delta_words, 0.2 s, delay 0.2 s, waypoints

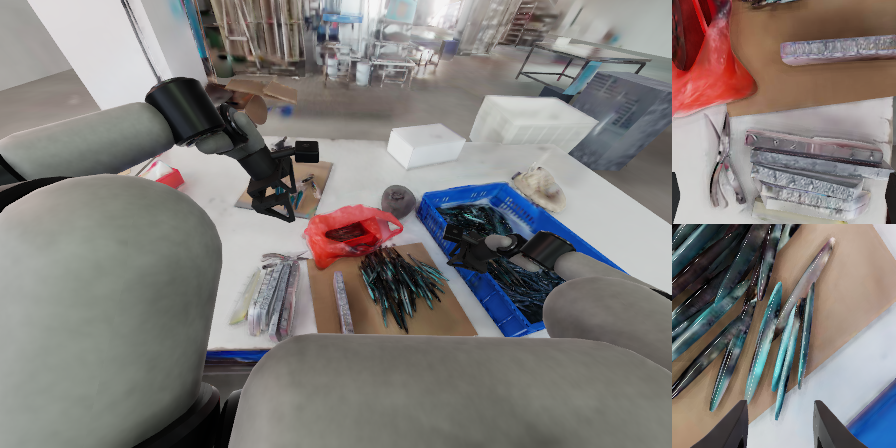R 369 545 388, -31 90 32, 42 -17 89, 28. L -85 319 365, 42 91 4, 9 0 -100, 89. Base. Camera 676, 3 72 69, 100 -4 0

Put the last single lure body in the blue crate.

R left 80 away 10 tipnear 3 ccw 27 tipright 3 open 1 L down 1 tipaway 0 B500500499
